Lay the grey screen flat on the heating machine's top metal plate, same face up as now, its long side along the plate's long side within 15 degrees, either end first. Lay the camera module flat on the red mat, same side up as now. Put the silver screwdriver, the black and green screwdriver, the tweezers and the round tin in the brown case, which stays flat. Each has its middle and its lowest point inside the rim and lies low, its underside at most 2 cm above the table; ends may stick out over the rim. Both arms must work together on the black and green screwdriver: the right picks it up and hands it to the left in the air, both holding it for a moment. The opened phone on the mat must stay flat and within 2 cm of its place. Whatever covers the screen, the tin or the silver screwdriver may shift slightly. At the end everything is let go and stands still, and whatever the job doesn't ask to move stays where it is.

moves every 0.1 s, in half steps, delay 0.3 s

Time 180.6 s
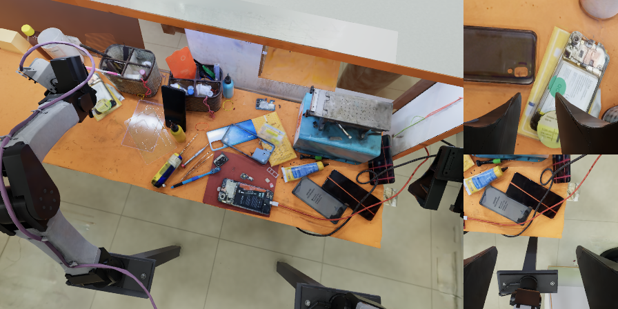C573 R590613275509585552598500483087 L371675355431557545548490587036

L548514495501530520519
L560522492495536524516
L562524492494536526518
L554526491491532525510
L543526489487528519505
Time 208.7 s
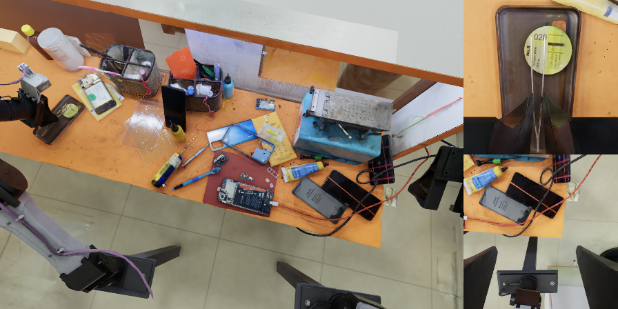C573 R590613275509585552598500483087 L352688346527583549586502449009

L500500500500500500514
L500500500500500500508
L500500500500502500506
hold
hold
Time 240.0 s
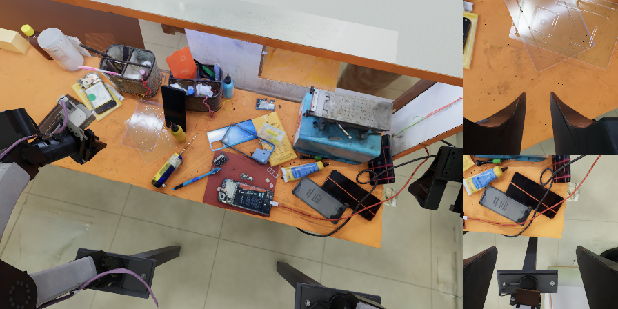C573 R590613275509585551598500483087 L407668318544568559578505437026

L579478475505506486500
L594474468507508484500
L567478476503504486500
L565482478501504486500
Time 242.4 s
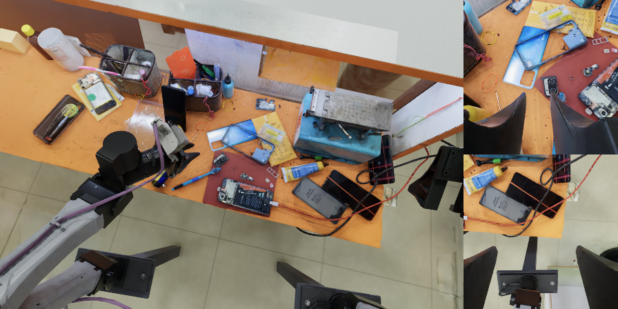C573 R590613275509585551598500483087 L477654309577536552555501417026

L571466518507502488500
L589464517509506485500
L563472512505502488500
L561476516505502488500
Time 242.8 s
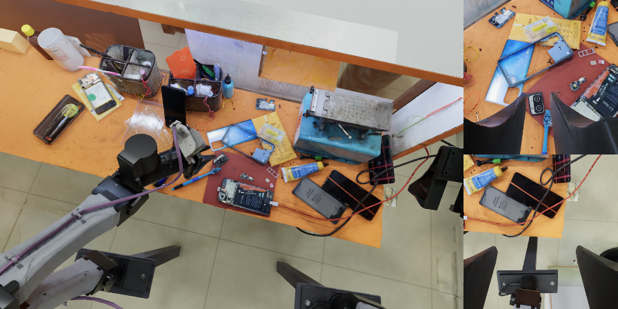C573 R590613275509585551598500483087 L488655309581533548551500414026

L571472522507504486500
L588474525507506486500
L563478516503504490500
L563480522503504488500
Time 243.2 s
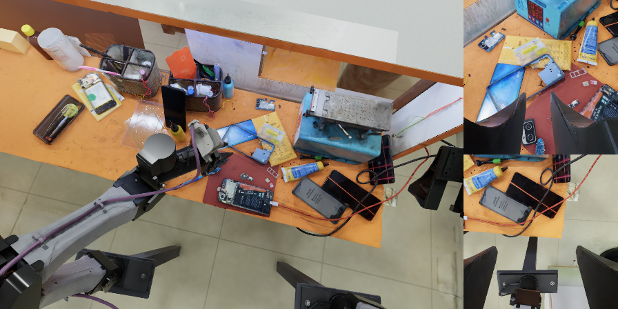C573 R590613275509585551598500483087 L500653310585526545547501412026

L572476532505506486500
L586480535505508484500
L561486522503506488500
L563484522501506490500
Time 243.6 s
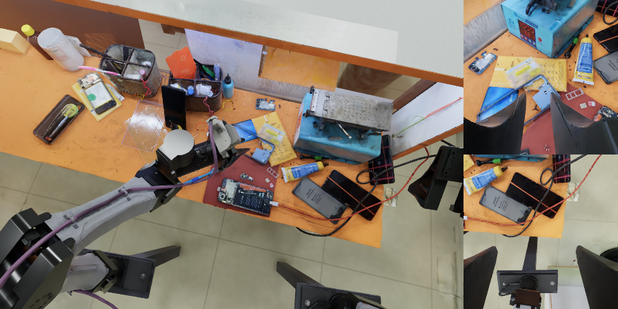C573 R590613275509585551598500483087 L511652313588521542543501410026

L574482528503508488500
L582480529505508486500
L582490525501508490500
L582492523500506494500
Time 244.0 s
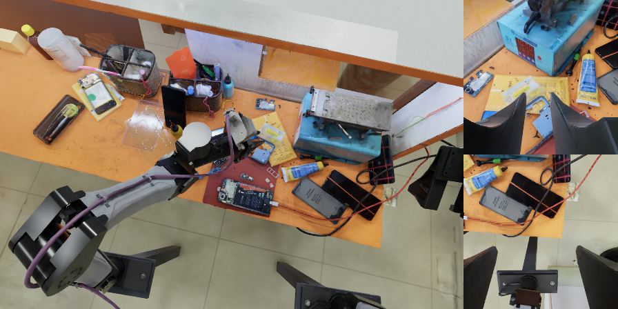C573 R590613275509585551598500483087 L521653319590516540541502409026

L581490521500504494500
L575498520
L563506518
L553512519
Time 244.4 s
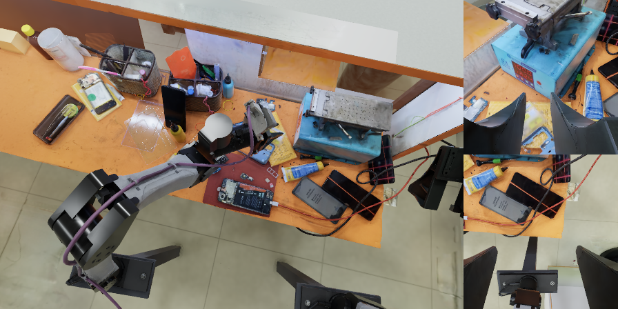C573 R590613275509585551598500483087 L533653324592512537537502407026

L549514519
L547516517
L543518513
L537518512
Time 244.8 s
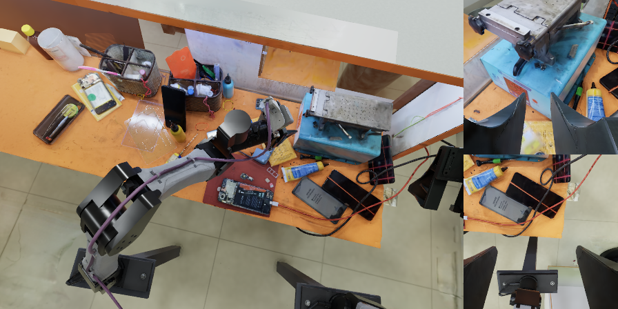C573 R590613275509585551598500483087 L543656327593511536536502407026

L531514510
L522504507
L520500507
L522498507
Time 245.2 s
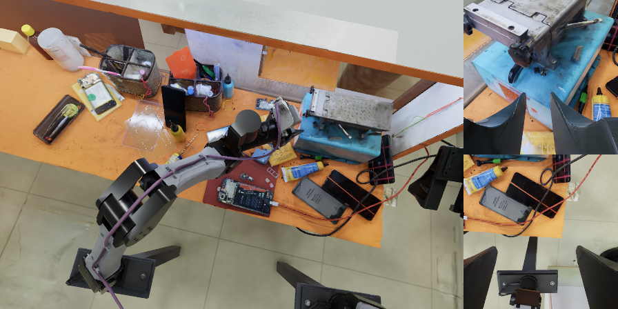C573 R590613275509585551598500483087 L548661329593511536536502407026

L524500507
L524504505
L522504505
L520502505
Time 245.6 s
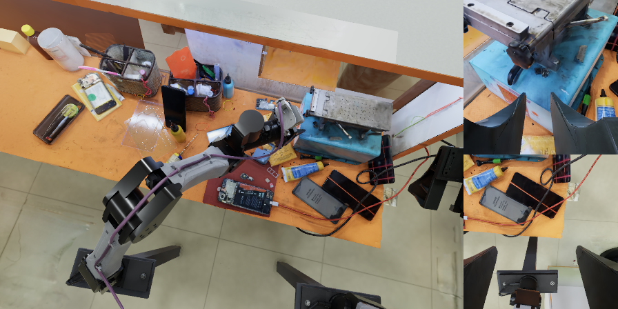C573 R590613275509585551598500483087 L550663330593511536536502407026

L516498503
L514494501
L514492501
L514492501
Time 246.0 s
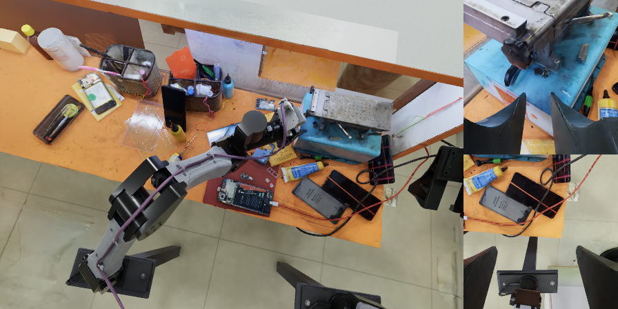C573 R590613275509585551598500483087 L552665330593512536536502407026

L514492499
L510494499
L504498500
hold
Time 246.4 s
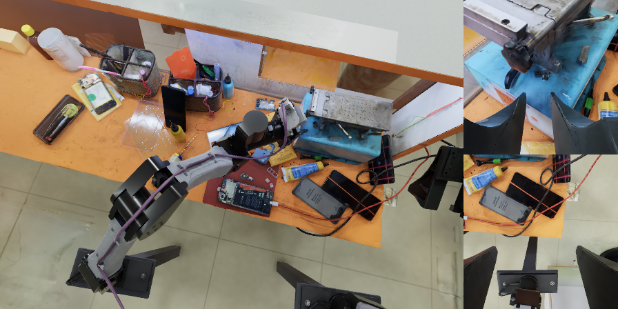C573 R590613275509585551598500483087 L552664330593511536536502407026

hold
hold
hold
hold
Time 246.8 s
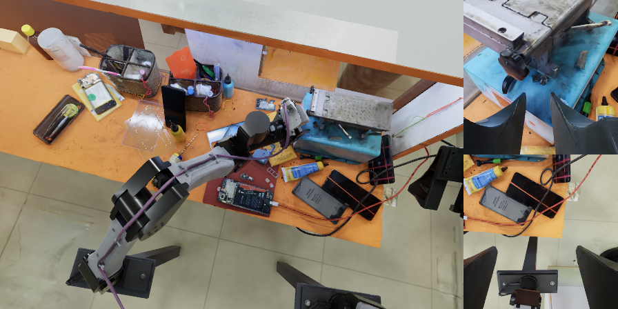C573 R590613275509585551598500483087 L553664330592510537537501407026

L508502504
L514506505
L520506507
L520506503
L516502501
L514504501
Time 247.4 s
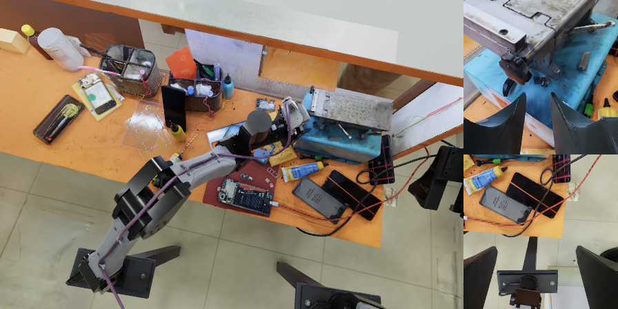C573 R590613275509585551598500483087 L555664331592510537537501407026

L514504503
L512504503
L512504503
L514506503
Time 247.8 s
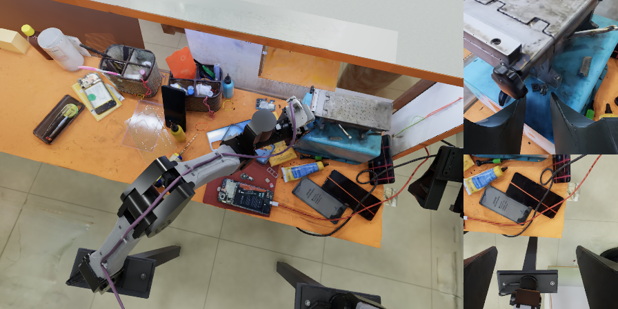C573 R590613275509585551598500483087 L557665332592510537537501407026

L512506501
L506506498
L502506498
L502506496
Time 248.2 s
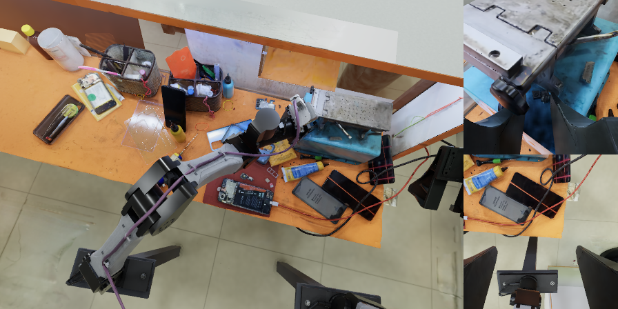C573 R590613275509585551598500483087 L559665333592510537537501407026

L502506496
L502506496
L502506498
L502506498
L502506498
L500506498
L500506498
L500506498
L500506498
L500506498
L500506498
L500508498
L500508498500500500485
L500508498500500500485
L498510500500500500491
L500508498500500502494
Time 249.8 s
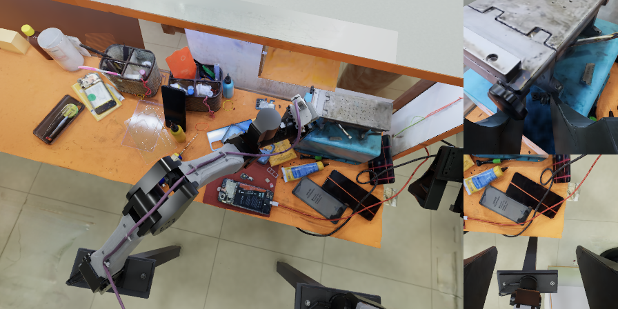C573 R590613275509585551598500483087 L560665333592510537537501407023

L500510498500500502494
L500508498500500502494
L500508498500500502504
L500508498
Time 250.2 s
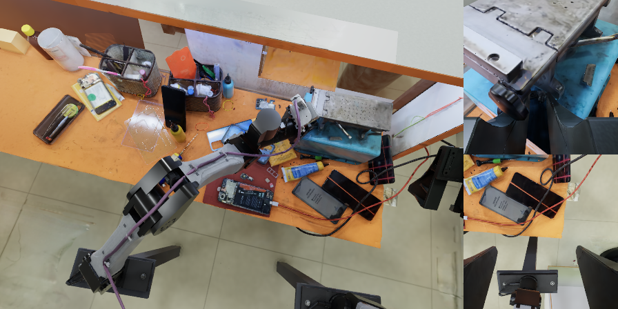C573 R590613275509585551598500483087 L560665333592509538538501407018

L490504497
L482498497
L482498497
L476494495
L470490494
L465484492
L463480492
L470480496
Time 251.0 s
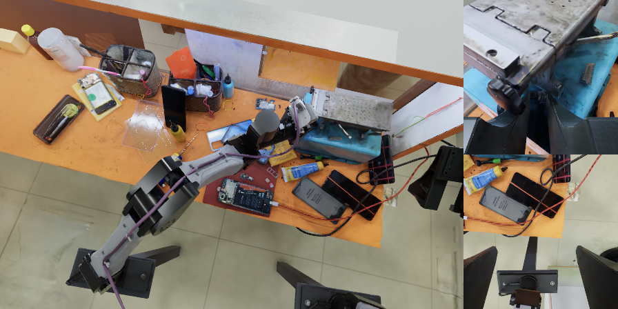C573 R590613275509585551598500483087 L559665333592508538538502407018

L474480502
L478480503
L480480503
L480480503
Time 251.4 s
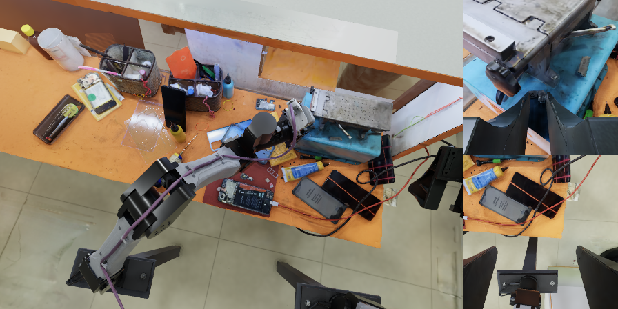C573 R590613275509585551598500483087 L557665331592509538538502408018

L480480503
L486480503
L488480503
L490480503
L492480504
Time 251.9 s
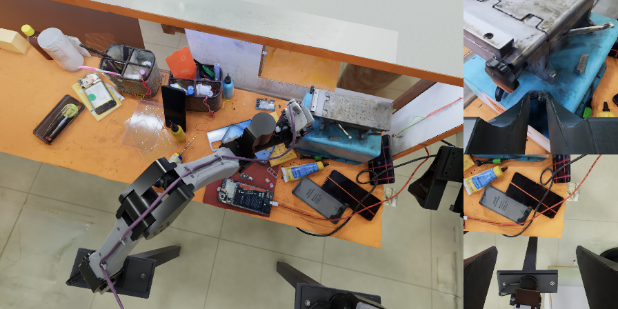C573 R590613275509585551598500483087 L556665330592511538538501407018

L494480506
L496480508
L498480508
L498482508
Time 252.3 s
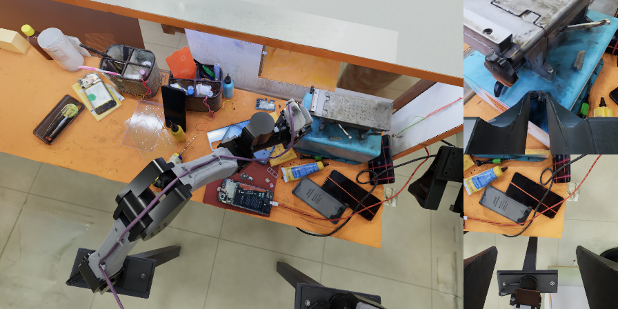C573 R590613275509585551598500483087 L555665330592512536536501407018

L500482508
L500482506
L502482504
L504484502
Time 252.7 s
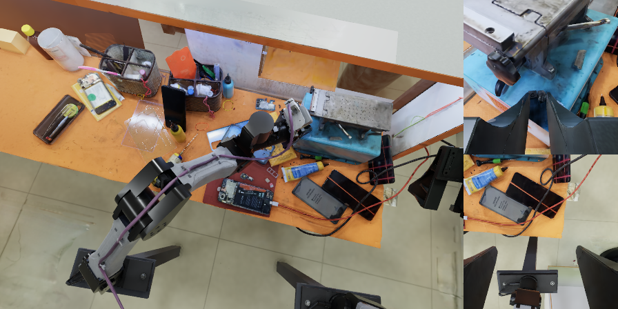C573 R590613275509585551598500483087 L555665330593512536536500407018

L504486500
L504490502
L504492502
L504492502
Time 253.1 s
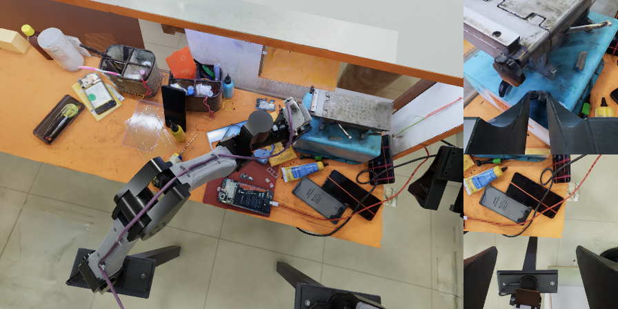C573 R590613275509585551598500483087 L555664330592512536536501407018

L504492500
L504492500
L504492500
L502492502
L502492502
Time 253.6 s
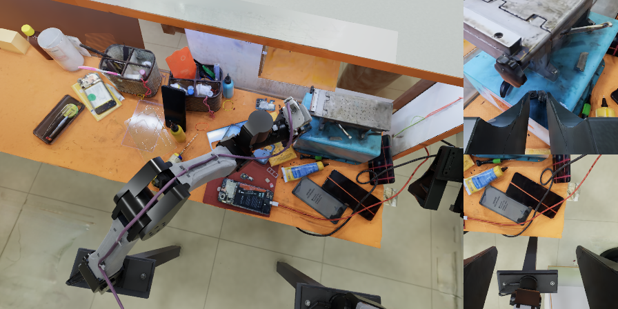C573 R590613275509585551598500483087 L555664330592511537537501407018

L502492500
L502494500
hold
hold
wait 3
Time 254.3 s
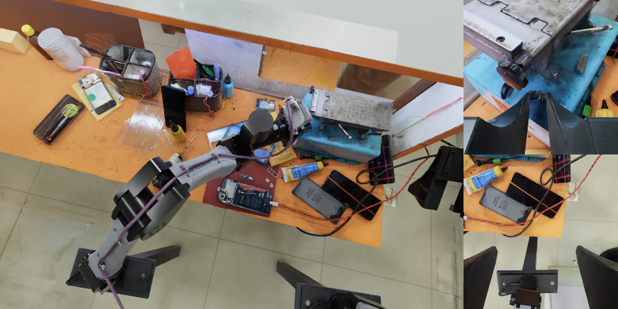C573 R590613275509585551598500483087 L555663331592511537537501407018

L482486493
L463472484
L440472472
L422488471
L424514474494500506500
L424544468493500510500
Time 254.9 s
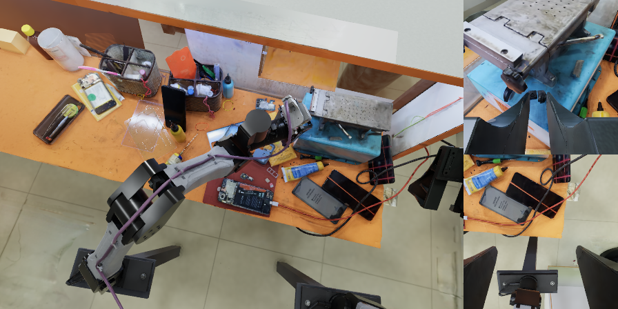C573 R590613275509585551598500483087 L553657329592508537537502407018

L423560459493498512500
L425568454491498515500
L427572456493496514500
L425576460495494514500
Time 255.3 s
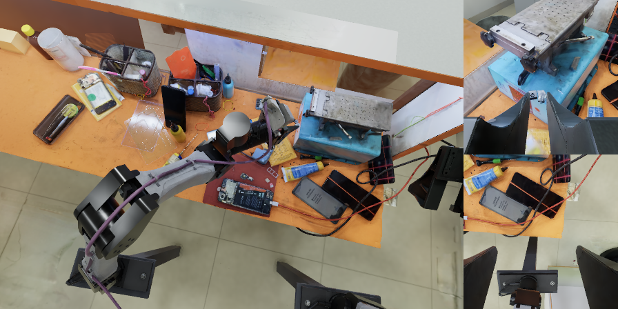C573 R590613275509585551598500483087 L541652326591506540540502408018

L423584461495492516500
L422588463493490518500
L420588465495488518500
L420584465495486518500
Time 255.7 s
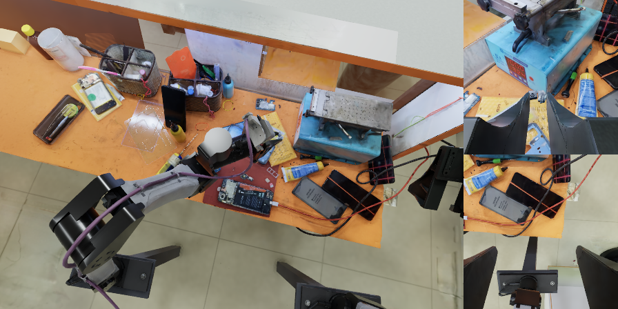C573 R590613275509585551598500483087 L530657318591510541541502409018

L428594468493488520500
L440598474489490521500
L449596479489492521500
L455592483489494519500
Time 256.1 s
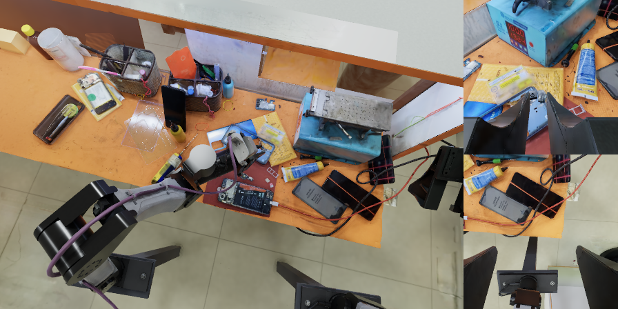C573 R590613275509585551598500483087 L520665312588515545545502411018

L463592484489496519500
L469594486487498521500
L471598486485498521500
L471596484485498521500
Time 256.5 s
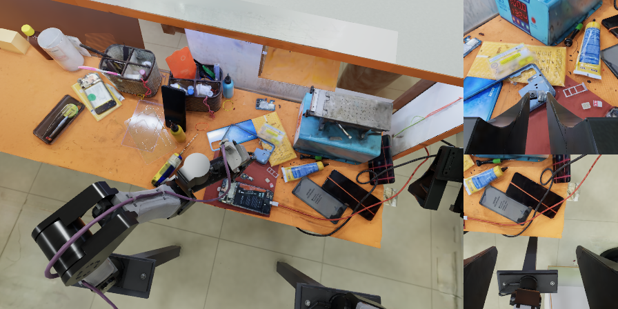C573 R590613275509585551598500483087 L515671310586518548548502412018

L471596484485498521500
L471594484485498521500
L471596482485500521500
L471594482485500521500
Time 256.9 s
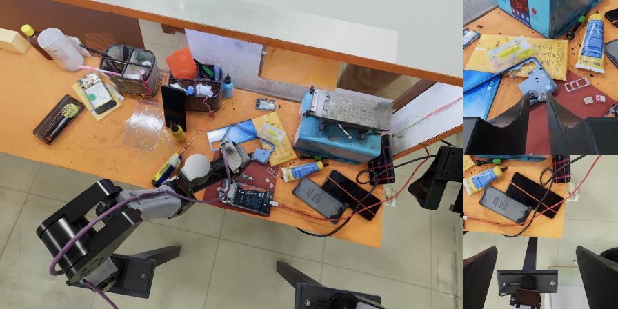C573 R590613275509585551598500483087 L514674310585521548549502413017

L471590482487500519500
L471582482487500519500
L473578484489500517500
L473574484489500517500
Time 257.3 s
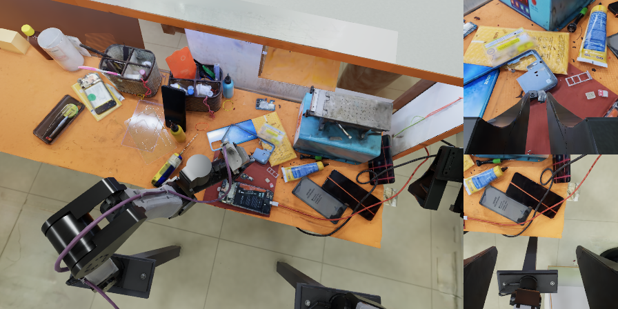C573 R590613275509585551598500483087 L514678310585523548549502413017

L473574484489500517500
L473572484489500517500
L477558487491500513500
L487532491494500508500
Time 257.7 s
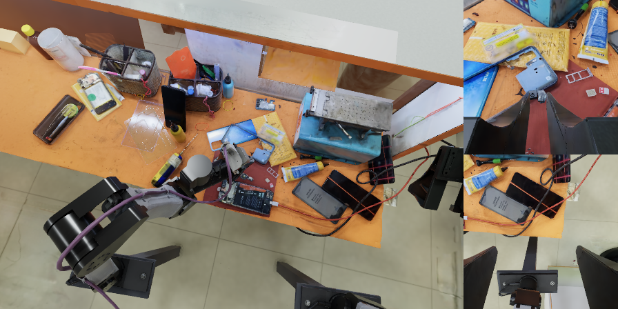C573 R590613275509585551598500483087 L513680309584525547549501413017

L494514496
L498506498
hold
hold
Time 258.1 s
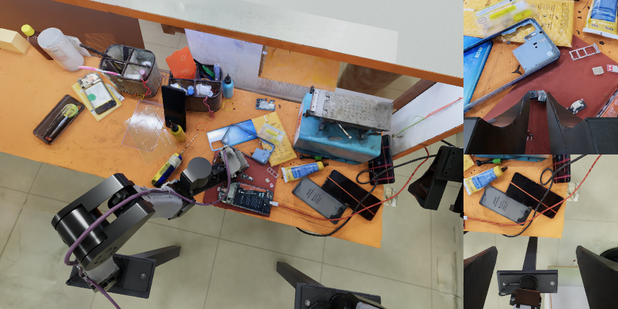C573 R590613275509585551598500483087 L510687308583532547549501413017

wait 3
R484526507508486500500 L500500498500500500514
R471550516516474501500 L500500500500500500508
R470544504512474501500
R458546503514468503500
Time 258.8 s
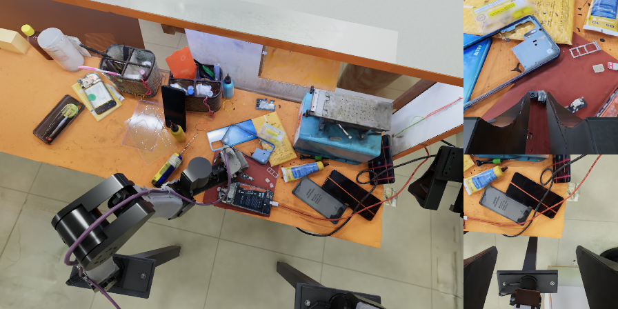C573 R590613276509585552599500483087 L510688308582532546549501413019

R455552513520462503500
R458544505514468503500
R460540502510468503500 L506468504506500494500
R461538510516468501500 L508438508511500489500
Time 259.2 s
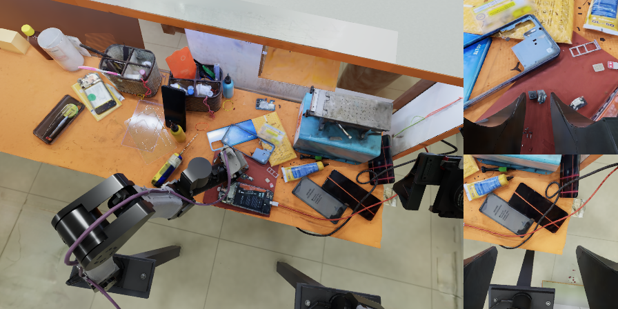C573 R588622279503580561600500494087 L510688307582533546549501413026

R459546511516466503500 L511414511515500485500
R454552507516464503500 L509386510511502483500
R452554509518462503500 L502378506505504486500
R454548507516464503500 L500384508503506484500
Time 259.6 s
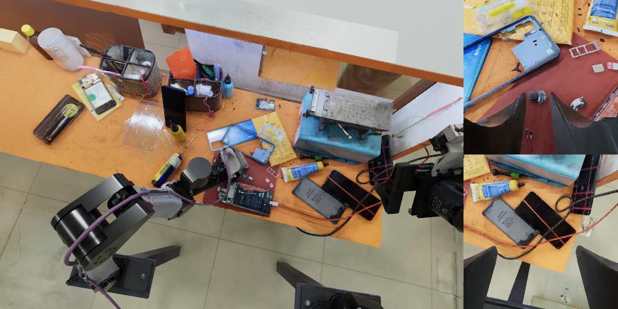C573 R583630281494574566600500508087 L510686308583531547549501413026

R452554507518462503500 L498394504491512489500
R449560511522458503500 L496408498476516495500
R454546503514466503500 L504412498485514491500
R452550503514462503500 L510400499487516487500
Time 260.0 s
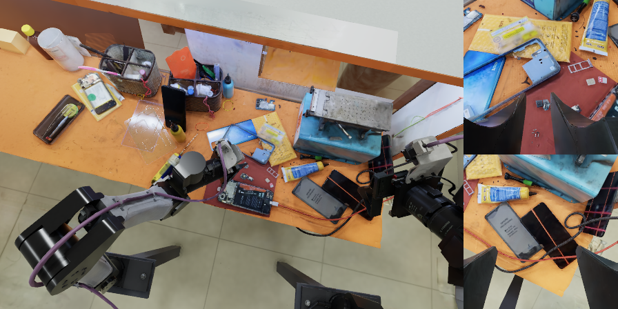C573 R578639284483568572597499524087 L508676308583532547549500413026

R451552511522460503500 L502412492476518493500
R456546503514466503500 L504420498483514491500
R450552499512464503500 L508404500485516487500
R449554511520460503500 L502408492477518491500
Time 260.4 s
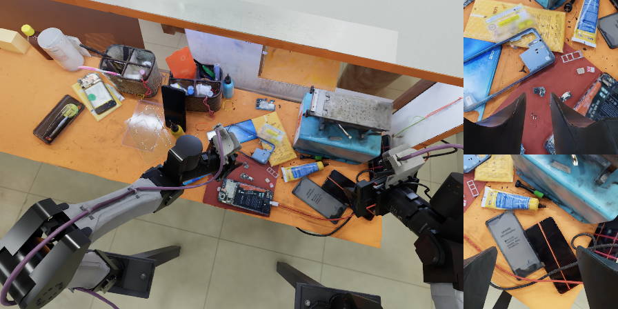C573 R573647287471560575592495539087 L504672307582544536546487412026

R456552503512466503500 L504416498485516489500
R454564497508464506500 L506406500487516489500
R450562507518460503500 L500410492478520493500
R456554501512466503500 L504416500487516491500
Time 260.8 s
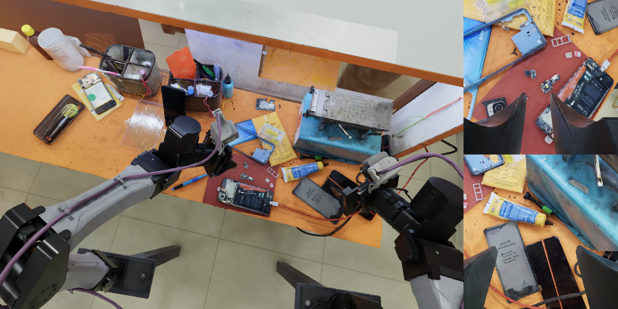C573 R568655289460552575585490552087 L501669305581554524543473414026

R453564493506464506500 L506420506491518489504
R452564501512462505500 L498440494480518497500
R454562497510466505500 L500448498484516497500
R461568480494474506500 L504448506490516493500
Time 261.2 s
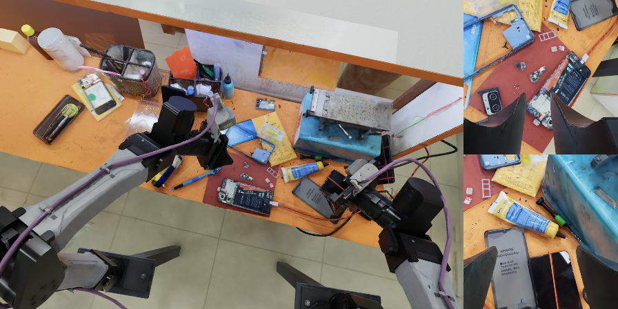C573 R563664292448546572576485564087 L498661304581558512540461417026

R471558478489482509500 L504450502490516493500
R477556481486486507500 L504454504492514492500
R481550481488488507500 L506456506495512490500
R481540483490490507500 L506460506497512490500
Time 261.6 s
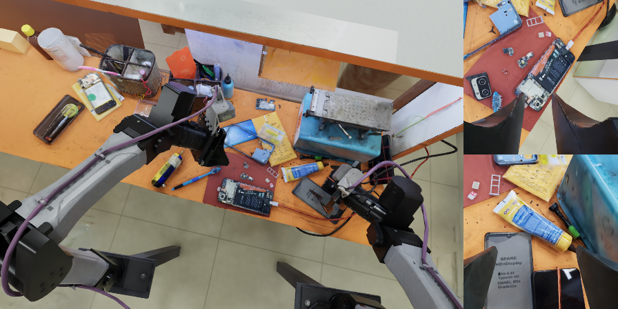C573 R558674292439543566567484573087 L495658302578563498538451422029

R483532485492492506500 L506462504497510490500
R485522487494492504500 L506462504496510492500
R485514487496494504500 L504460504494510494500
R485508489498494504500 L502460506492510492500
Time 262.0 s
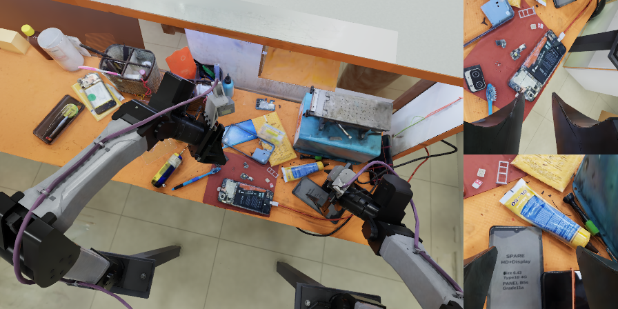C573 R557681291436546561565490575087 L494655301577564491536445425029

R485506489498494504500 L502462506492510492500
R487508489498494504500 L502462506492510492500
R487506489498494504500 L506466506497510490500
R489506491498496504500 L511470509503508488500
